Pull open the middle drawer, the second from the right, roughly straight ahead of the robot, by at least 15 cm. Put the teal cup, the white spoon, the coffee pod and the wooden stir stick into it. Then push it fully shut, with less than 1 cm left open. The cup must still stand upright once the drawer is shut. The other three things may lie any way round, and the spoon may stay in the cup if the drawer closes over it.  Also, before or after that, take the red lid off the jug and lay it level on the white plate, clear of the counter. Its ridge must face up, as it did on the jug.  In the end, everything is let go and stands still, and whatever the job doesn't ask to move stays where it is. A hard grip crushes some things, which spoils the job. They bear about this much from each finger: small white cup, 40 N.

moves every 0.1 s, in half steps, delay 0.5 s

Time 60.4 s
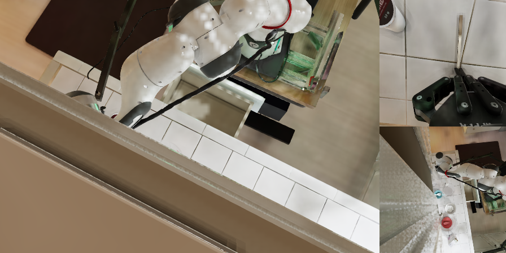C577 R411879324501600500466500406005e513771371

R500448502
R498430502
R496424500
R496426500
R498446500
R498462500
R498476500
R498482500
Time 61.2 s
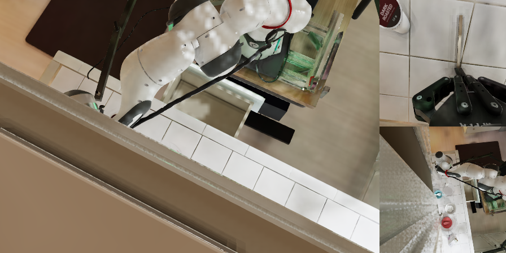C577 R411876324502600501467501406005e513770371

R498482498
R498482498
R498482498
R498486498
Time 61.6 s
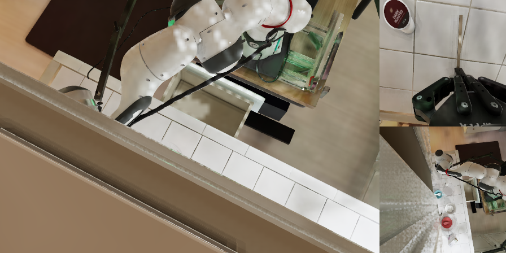C577 R411870324502600500467501406005e514768372

R500492500
hold
hold
R502504502
R502504502
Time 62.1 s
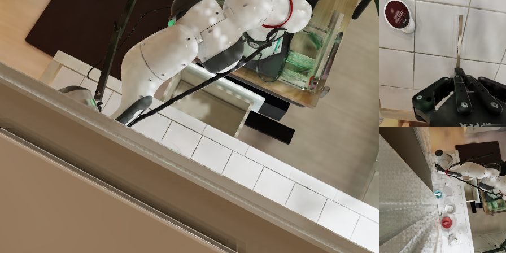C577 R411868324501600501466501406005e514767372

hold
hold
hold
hold
hold
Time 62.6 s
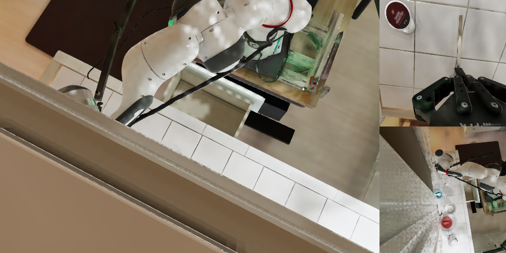C577 R411867324501600501466501406005e515767372

hold
hold
hold
R514480499492492497495
R530460498485482493495
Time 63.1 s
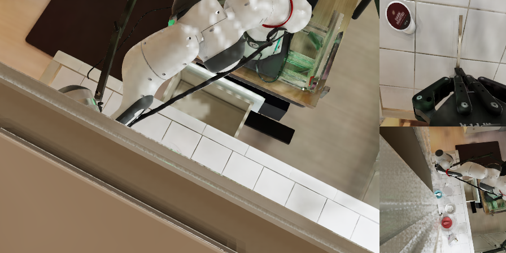C577 R411868324501600501466501406005e515767372

R548440496477474488495
R562426493471468482495
R574420494466466479495
R580420498466464477495
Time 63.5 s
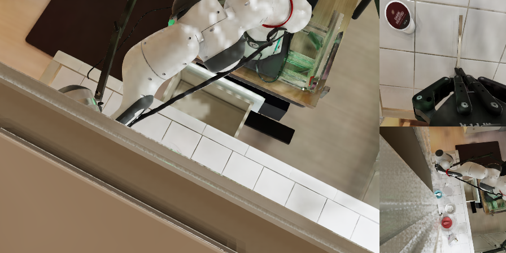C577 R411867324501600500466501406005e516765373

R586424501466466477495
R589428503466466479495
R593434507466468479495
R595438511466468481495
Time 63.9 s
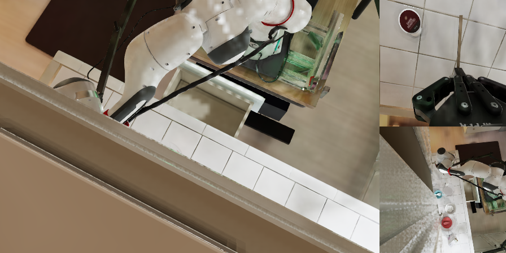C577 R415860324504600493476495403005e518760377

R598444516468472480495
R600448518469474482495
R600458524471478484495
R602464526473482484495
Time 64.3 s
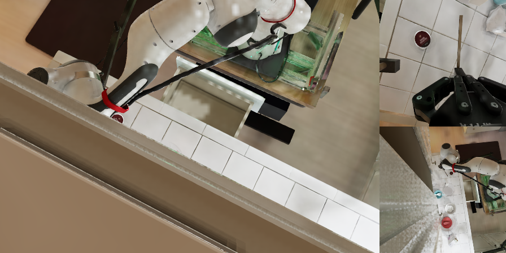C577 R426850324515597481490483402005e522752384

R603474532475486486495
R601480534477490488495
R597488536479494490495
R593494539481496493495
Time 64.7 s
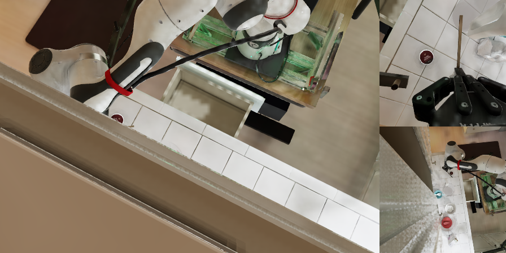C577 R440842328526592471502470405005e528745393

R588504541484500495495
R582510542486504499495
R576518542488508501495
R572520542490510501495
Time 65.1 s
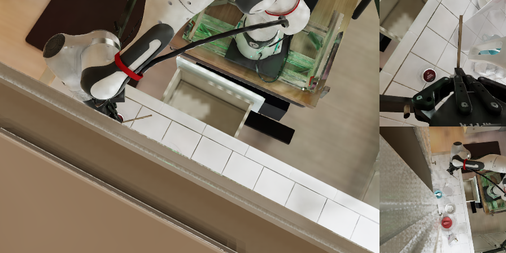C577 R453841332533588467505463407005e535740399

R568524543490512503495
R564526543492514503495
R560528543494516504495
R558528544494516504495
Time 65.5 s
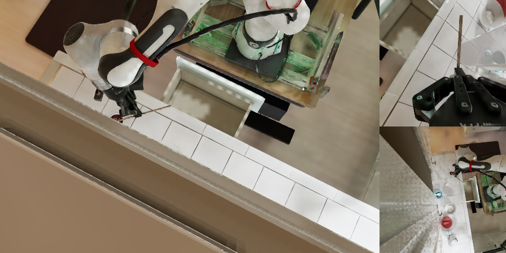C577 R468845340537586463503460409005e543736408

R555528542494518504495
R555526542496520504495
R553526542496520504495
R553524542496520504495
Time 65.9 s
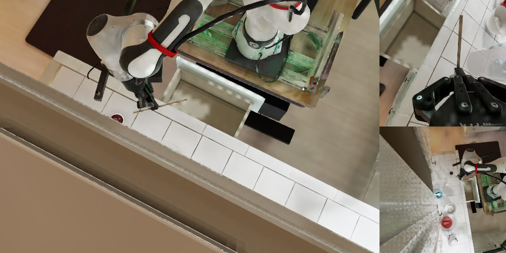C577 R479851347536585462499460409005e550734414

R551524542496522504495
R551524542498522504495
R547528540500520506495
R545530539501518508495
